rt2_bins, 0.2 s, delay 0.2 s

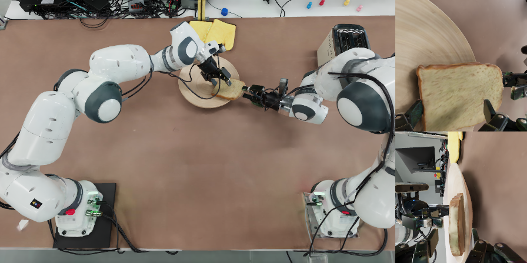R 466 -189 76, 47 84 -27, -11 -24 -96, 51. L 515 -93 60, -32 -57 -76, -37 -66 65, 85. Camera -83 13 1041, 35 2 -94, 0 -100 -2

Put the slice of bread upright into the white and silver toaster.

0 129 129 127 127 128 128 102 127 126 128 128 128 128 1
